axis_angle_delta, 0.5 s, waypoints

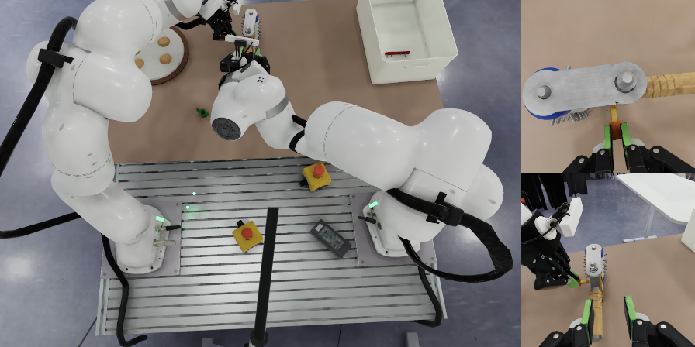R 414 23 192, 88 -18 -44, -18 -98 4, 40. L 563 77 76, -7 -44 -89, -99 15 0, 15. Camera -219 21 1083, 29 -1 -96, -6 -100 -1

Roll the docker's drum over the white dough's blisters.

right position: -0.4 2.1 -7.0; rotation: 0.51 -0.82 0.27 1.2; gripper: 4.0
left position: 0.0 -0.1 0.0; rotation: 0.04 0.67 -0.74 0.2; gripper: 0.0
